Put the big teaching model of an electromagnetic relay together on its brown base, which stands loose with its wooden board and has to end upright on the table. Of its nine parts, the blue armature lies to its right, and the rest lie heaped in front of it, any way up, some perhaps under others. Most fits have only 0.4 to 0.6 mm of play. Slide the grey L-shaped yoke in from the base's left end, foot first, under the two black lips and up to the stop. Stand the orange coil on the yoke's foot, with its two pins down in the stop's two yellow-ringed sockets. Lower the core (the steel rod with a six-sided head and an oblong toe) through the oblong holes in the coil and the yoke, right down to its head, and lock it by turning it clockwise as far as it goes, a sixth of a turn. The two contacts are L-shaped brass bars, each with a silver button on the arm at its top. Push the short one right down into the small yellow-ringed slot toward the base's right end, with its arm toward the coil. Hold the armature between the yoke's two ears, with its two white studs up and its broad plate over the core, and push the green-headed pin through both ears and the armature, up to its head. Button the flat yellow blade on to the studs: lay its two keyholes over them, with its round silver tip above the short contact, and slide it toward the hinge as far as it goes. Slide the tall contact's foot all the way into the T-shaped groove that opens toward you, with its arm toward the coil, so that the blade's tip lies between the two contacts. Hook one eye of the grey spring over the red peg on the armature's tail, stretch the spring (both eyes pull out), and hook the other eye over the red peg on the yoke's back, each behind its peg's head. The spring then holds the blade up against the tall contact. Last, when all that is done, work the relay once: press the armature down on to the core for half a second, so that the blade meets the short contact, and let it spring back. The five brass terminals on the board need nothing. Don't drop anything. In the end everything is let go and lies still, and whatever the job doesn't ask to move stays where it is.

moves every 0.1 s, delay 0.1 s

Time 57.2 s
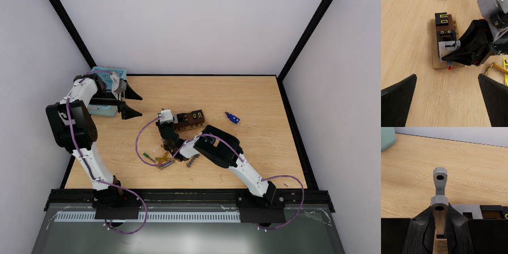C561 R466689376477499597597500523010 L446663370596524513514498401089

R505510499498502499491
R502509499499500499491
R499507498499497500491
R497503498500496501491
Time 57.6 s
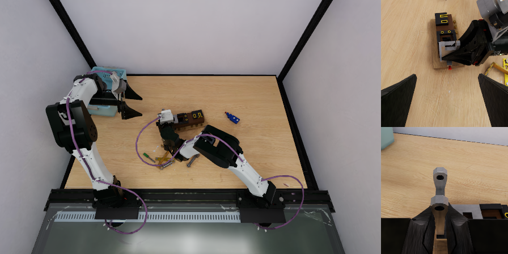C561 R466690376478499597597500522010 L446663370596524513514498401089

R500503499500498501491
R503504500499500500491
R507507500498502498491
R510510501497503497491
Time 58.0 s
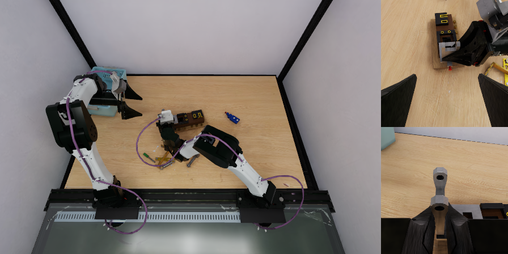C561 R466690376477499597597501523010 L446663370596524513514498401089

R507508500498501498491
R504505500499499499491
R500502499500497500491
R497498498501496501491
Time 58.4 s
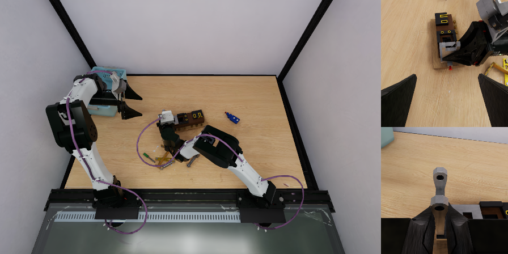C561 R467691376477499597597501523010 L446663370596524513514498401089

R500500499500498500491
R504503500499500499491
R509506501498502497491
R511509501498503496491
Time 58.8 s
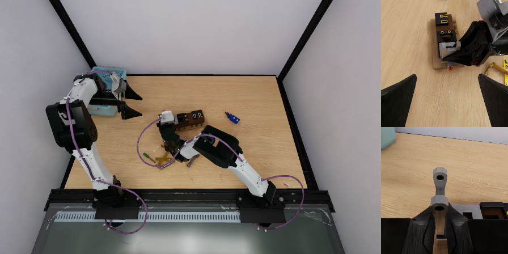C561 R466690376476499597597501524010 L446663370596524513514498401089

R507506500498501497491
R503502500499500499491
R502501500
R503501500
R503501500
R503501500
R503501500
R503501500
R503501500
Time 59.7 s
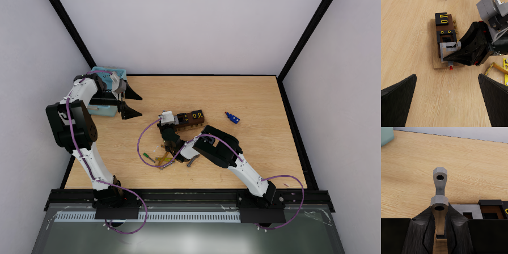C561 R467691375477500597597500523010 L446663370596524513514498401089

R502499501
R502500501
R502499501
R502500501
R502500501
hold
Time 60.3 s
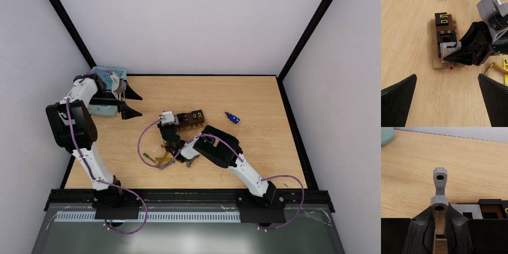C561 R467692375476500597597500524010 L446663370596524513514498401089

hold
hold
hold
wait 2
R497498498
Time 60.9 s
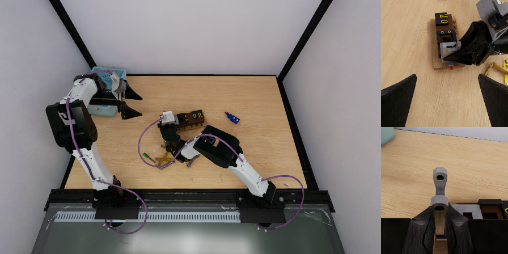C561 R467692375476500597597501524010 L446663370596524513514498401089

R494496496500499500491
R491496496500500499491
R489495496
R488494496
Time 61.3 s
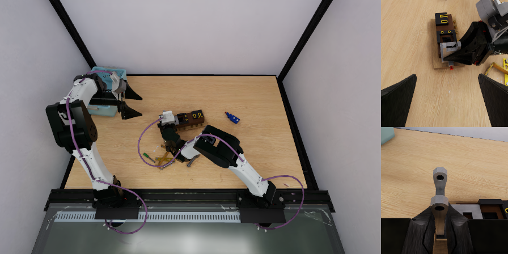C561 R467692375476501597597500524010 L446663370596524513514498401089

R488492497
R489490497
R488488497
R491488498
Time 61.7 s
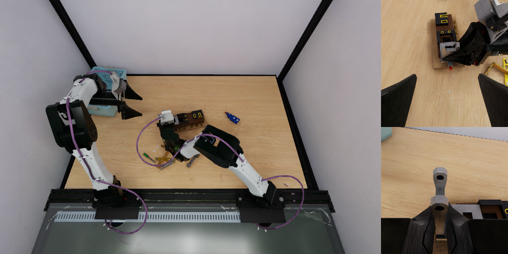C561 R467692376477502597597499523010 L446663370596524513514498401089

R493489499502500501491
R494491499
R496492500
R496493499
R495494498
R494494497502499501491
R495494497502499501491
R495494497502499501491
R495494497502499502491
R495494497502499502491
R495494498
R496494499
R497494500
R497494500
R497494500
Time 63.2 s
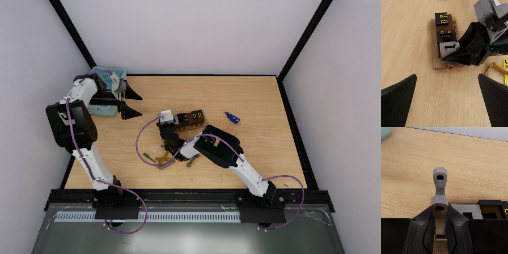C561 R467692376477503597597498523010 L446663370596524513514498401089

R497495500
R497495500
R497495500
R497495500
R498496500
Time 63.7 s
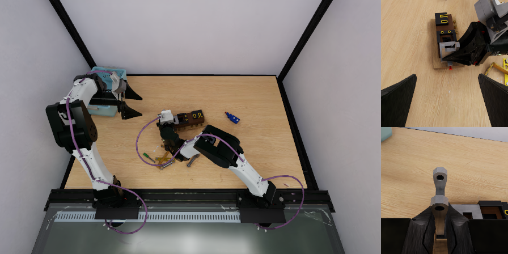C561 R467691376477502597597499523010 L446663370596524513514498401089

hold
R499502500
R499503500
R499503499
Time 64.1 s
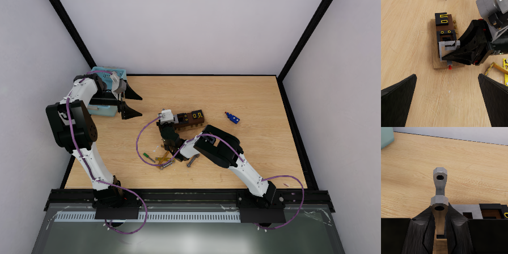C561 R467689376477500597597500523010 L446663370596524513514498401089

R500504499
R500505499
R500505499
R500501499500500499491
R500497499500500500491
R497496498501498501491
R494496497501496502491
R497499497500498501491
R500503497499500500491
R503507497499501498491
R505510498498502497491
R502509497498500498491
R499508497499498500491
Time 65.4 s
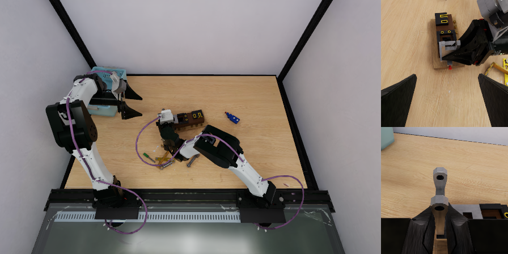C561 R466689376478499597597500522010 L446663370596524513514498401089

R497505498500496501491
R495502498501495502491
R499505499500497501491
R504508500499500500491
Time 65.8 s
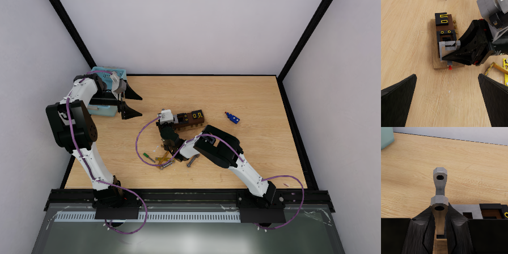C561 R466689376477499597597500523010 L446663370596524513514498401089

R508511501498502498491
R511513501498503497491
R508511500498501498491
R504508500499499499491
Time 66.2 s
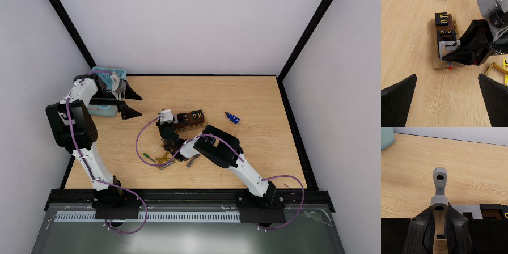C561 R466689376478499597597500522010 L446663370596524513514498401089

R501506499500497500491
R499504499500495501491
R503506500500497500491
R507509501499500499491
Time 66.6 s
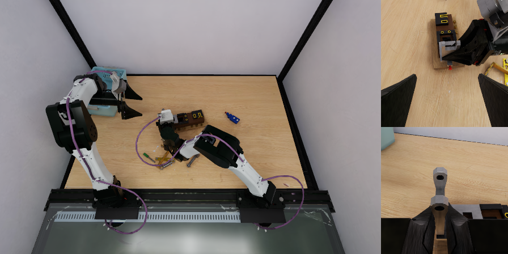C561 R466689376477499597597500523010 L446663370596524513514498401089

R512511501498502498491
R515514502497504497491
R512512501498502498491
R508508501499500499491
R507508501
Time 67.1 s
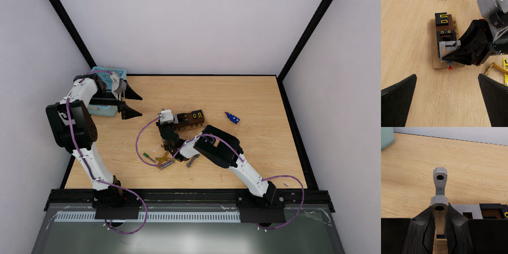C561 R466689376477499597597500523010 L446663370596524513514498401089

R507508501
R507508501
R507508501
R506506501
R503503500
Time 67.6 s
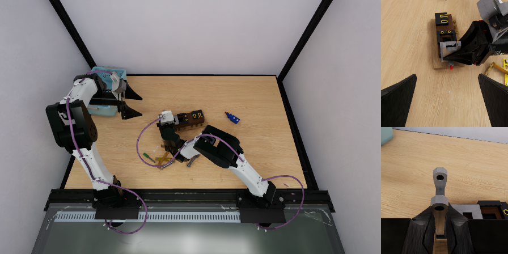C561 R467691375477500597597499523010 L446663370596524513514498401089

R502500501
R502499502
R502499502
R502499502
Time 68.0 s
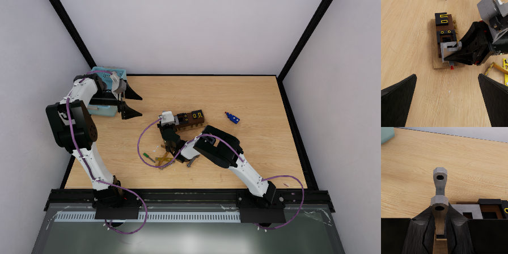C561 R467691375476501597597499524010 L446663370596524513514498401089

R502500502
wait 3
R497498498
R494496496500499500491
R491496496
R489496497500500499491
R487495497
R487493498
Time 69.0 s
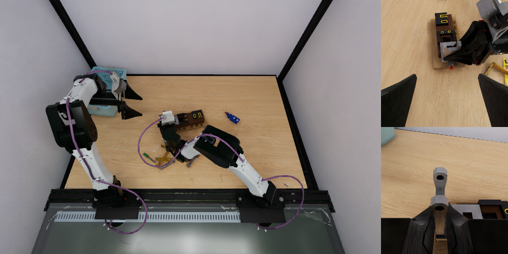C561 R467691375476500597597500524010 L446663370596524513514498401089

R489493498
R490494496
R493497497
R495497499500501498491
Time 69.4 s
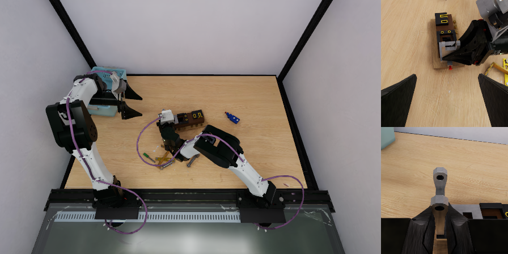C561 R467690376477500597597501523010 L446663370596524513514498401089

R496497499
R497499499
R497499499
R497500499
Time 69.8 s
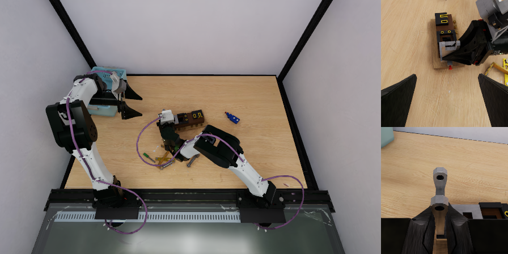C561 R467690376477500597597500523010 L446663370596524513514497401089

R496500498
R495500497
R495500497
R495500497
R495500497
R496500498
R497500499
R497500500
R497500500
R498502499
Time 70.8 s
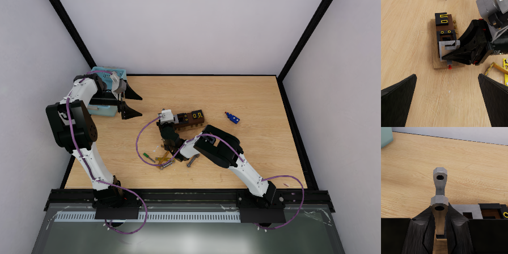C561 R467689376478500597597500522010 L446663370596524513514497401089

R499504498
R499505498
R499504498
R499503498
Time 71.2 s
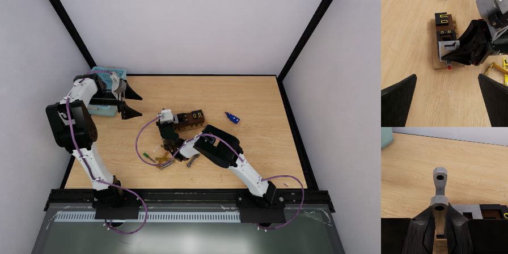C561 R467689376478500598598500522010 L446663370596524513514497401089

R499501498
hold
hold
hold
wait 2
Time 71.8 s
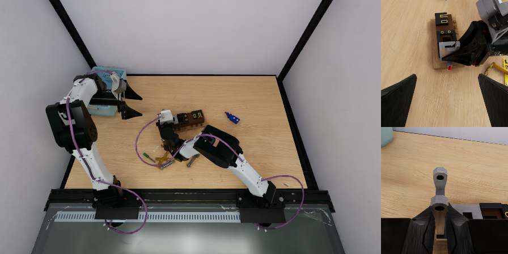C561 R466690376477500597597499523010 L446663370596524513514497401089

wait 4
R498497499500498501491
R495496499501496503491
R498500499500498502491
R502504500499500500491
R506507500499502499491
R509510500498503498491
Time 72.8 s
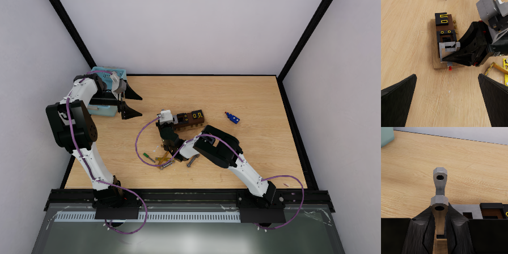C561 R466690376477500597597499523010 L446663370596524513514497401089

R506508500498501499491
R502505499499499501491
R499502499500497502491
R496499498501495504491
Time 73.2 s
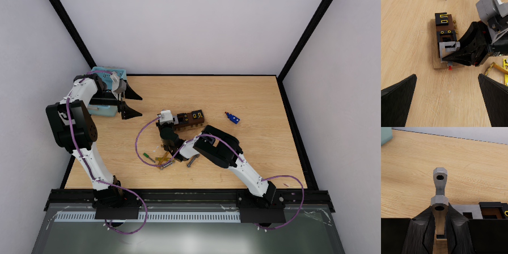C561 R467690376478501598597499522010 L446663370596524513514497401089

R500502499500497502491
R505505500500500501491
R509507501499502500491
R512509502498504499491
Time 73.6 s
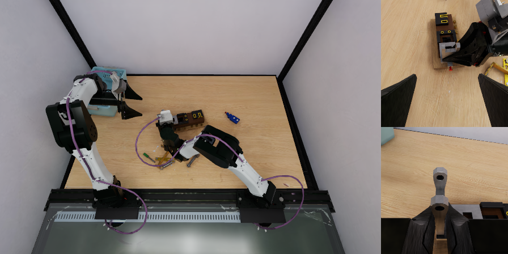C561 R466691376476501597597498524010 L446663370596524513514497401089

R509506501499502500491
R505503501500500502491
R501500500501497503491
R498496500502495504491
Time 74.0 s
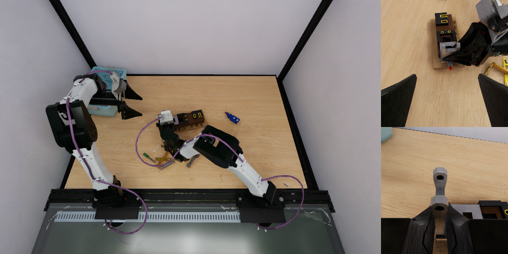C561 R467691376477501597597498523010 L446663370596524513514497401089

R502499501501498503491
R506501502500500502491
R511504503499503500491
R514507504498505499491
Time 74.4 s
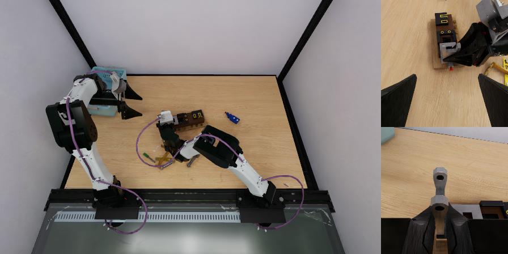C561 R466691375476501597597498524010 L446663370596524513514497401089

R510503503499503501491
R506500503500500502491
R504499503
R504500503
